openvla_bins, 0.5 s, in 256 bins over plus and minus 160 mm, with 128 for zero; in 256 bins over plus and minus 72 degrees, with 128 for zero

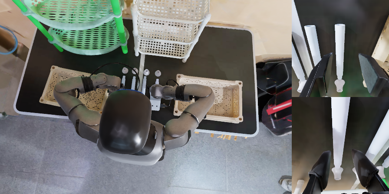R 50 -29 927, 2 0 100, -100 -9 2, 34. L -135 -17 888, -2 25 97, -99 -11 1, 41. Camera 920, 2 -24 -97

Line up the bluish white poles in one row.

99 121 125 128 127 128 107 103 127 97 128 128 127 235
